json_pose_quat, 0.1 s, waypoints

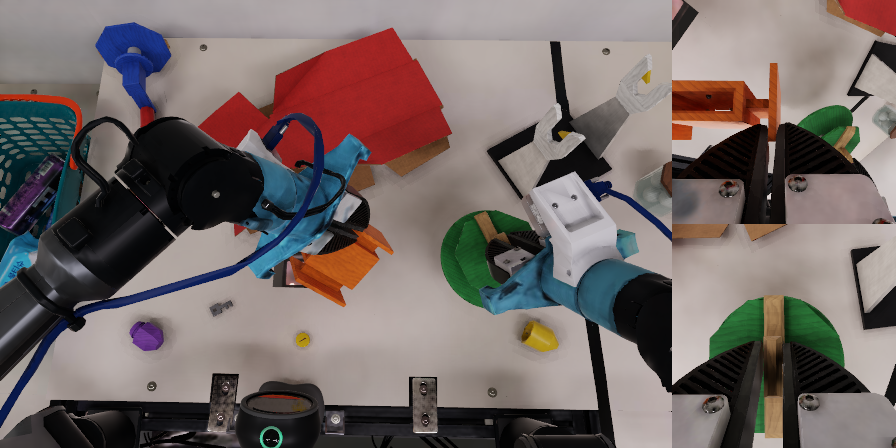R 239 -228 157, 46 22 -86, 41 -91 -2, 12. L 253 -42 187, 10 -49 -87, 65 -62 43, 4. Camera 110 -32 700, 27 1 -96, 1 -100 -1
{"right": {"position": [0.239, -0.228, 0.157], "rotation": [0.063, -0.944, -0.197, -0.257], "gripper": 0.012}, "left": {"position": [0.253, -0.042, 0.187], "rotation": [0.254, 0.900, 0.351, -0.043], "gripper": 0.004}}

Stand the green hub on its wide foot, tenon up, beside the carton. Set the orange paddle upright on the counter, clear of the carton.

{"right": {"position": [0.249, -0.198, 0.157], "rotation": [0.068, -0.936, -0.227, -0.259], "gripper": 0.000}, "left": {"position": [0.253, -0.017, 0.182], "rotation": [0.233, 0.921, 0.313, -0.008], "gripper": 0.000}}
